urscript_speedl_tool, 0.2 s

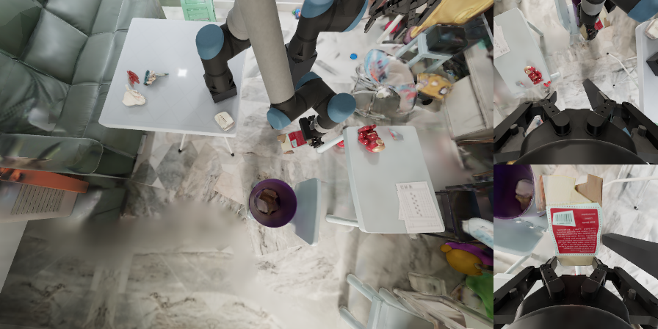R 300 680 295, 6 99 10, -24 -8 97, 74. L 427 370 515, -1 100 -2, -94 -1 33, 85. Camera 1483, -1 98 22, 100 1 0

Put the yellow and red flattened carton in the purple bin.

speedl(in_tool([0.170, -0.432, 0.116, -0.02, -0.14, 0.61]), a=5) # right
rq_move(152) # right
speedl(in_tool([0.000, 0.000, 0.000, 0.00, 0.00, 0.00]), a=5) # left
rq_move(0) # left
